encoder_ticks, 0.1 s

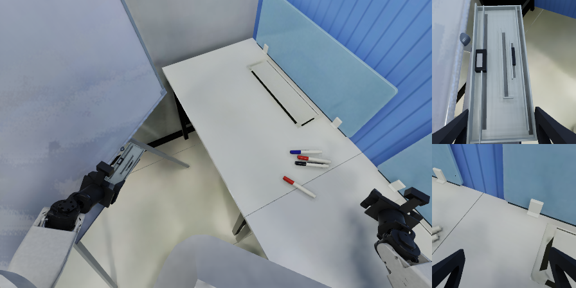R joints 13 -52 25 114 -61 -6 -49, 496 -349 156, 84 -24 -49, -27 -96 1, 81. L joints -52 10 33 -120 1 22 24, 241 499 122, 73 11 -67, -7 -97 -24, 60. Torso joints -206. Base. Head 22 60. Camera 132 80 817, 46 18 -87, 37 -93 0
2195,1455,2327,3345,1357,1979,1493,81,1459,2161,2421,679,2064,2302,2321,60,-206,0,0,2048,2301,2732

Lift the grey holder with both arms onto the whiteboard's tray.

2195,1455,2327,3345,1357,1979,1493,82,1482,2141,2445,692,2025,2295,2368,20,-206,0,0,2048,2301,2732
